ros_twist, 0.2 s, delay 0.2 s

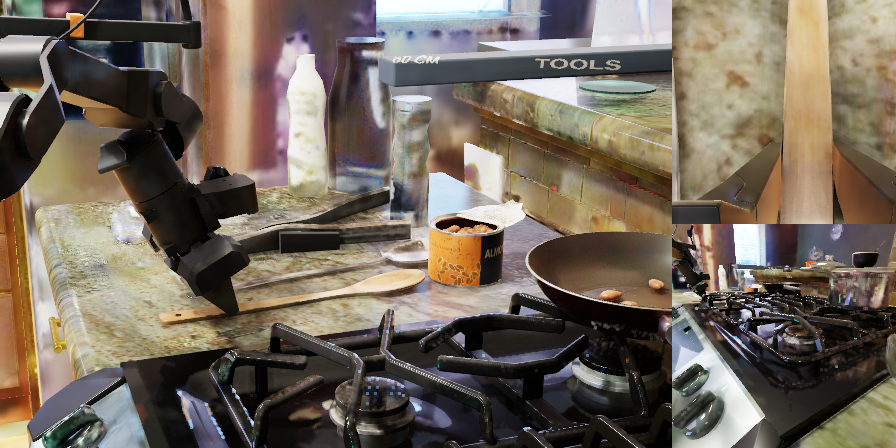R 456 -335 14, 4 -45 -89, -99 -11 2, 18. Camera -527 -148 395, 91 -29 -29, -30 -95 0

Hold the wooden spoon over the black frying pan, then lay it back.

twist: {linear: {x: -0.012, y: 0.020, z: 0.111}, angular: {x: 0.01, y: -0.01, z: 0.01}}
gripper: {position: 0.000}
